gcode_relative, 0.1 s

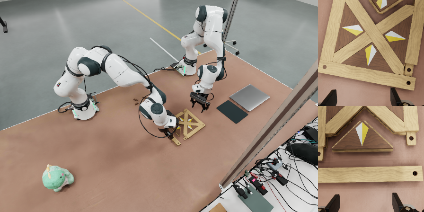R 524 -106 55, -4 24 -97, 99 10 -1, 80. L 485 205 94, 6 -19 -98, -95 -30 1, 80. Camera 1061 -512 1104, -56 36 -75, 53 85 1

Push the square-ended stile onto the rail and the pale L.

T1 G91 G1 X0.0 Y-0.1 Z-0.4 A0.0 B0.0 C0.0 S80.2
T2 G91 G1 X2.3 Y3.7 Z-8.3 A-0.1 B0.1 C-1.8 S79.9
